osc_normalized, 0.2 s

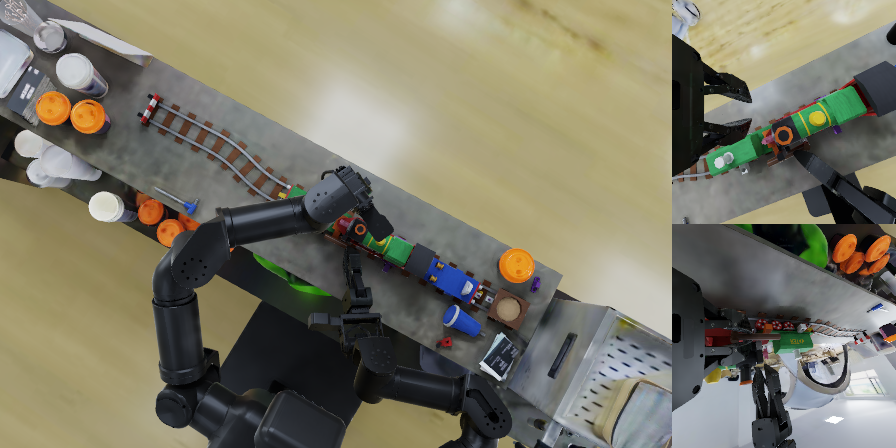R 434 90 82, 69 58 -43, 50 5 87, 15. L 558 155 122, 9 -1 -100, -92 37 -8, 32. Camera 389 102 1438, 6 4 -100, 52 -85 0

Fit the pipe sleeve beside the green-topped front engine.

[0.011, -0.001, -0.002, 0.000, 0.000, 0.000, 1.00, 0.000, 0.000, 0.000, 0.000, 0.000, 0.000, 0.33]
